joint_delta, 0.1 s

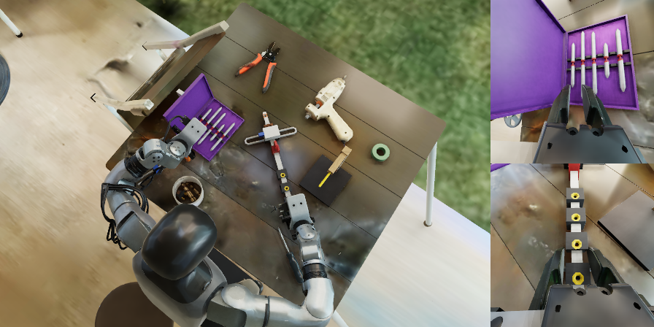R joints -68 -69 72 -6 71 20 13, 319 -100 15, 43 56 -70, 78 -62 -2, 33. L joints -30 59 3 -19 -87 75 52, 310 264 45, 65 23 -73, -2 -95 -31, 17. Camera 51 -151 1237, 23 19 -96, 61 -79 -1

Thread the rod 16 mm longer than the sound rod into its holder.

R500500500500500500500499 L482522455530520467471499
